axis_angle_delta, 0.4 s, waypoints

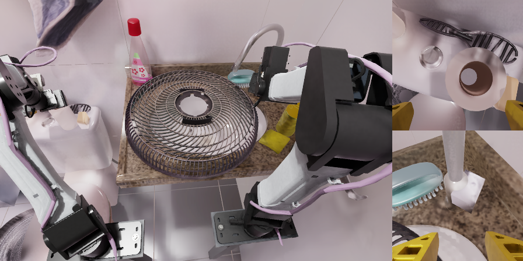R 402 -318 100, 70 -38 -60, -48 -88 1, 40. L 464 443 -16, 49 19 -85, 34 -94 -2, 81. Camera -87 0 553, 58 -11 -81, -11 -99 6

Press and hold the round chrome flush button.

right position: 0.0 0.0 0.0; gripper: 4.0
left position: 1.9 6.4 -1.0; rotation: 0.04 0.24 -0.97 21.3; gripper: 6.4
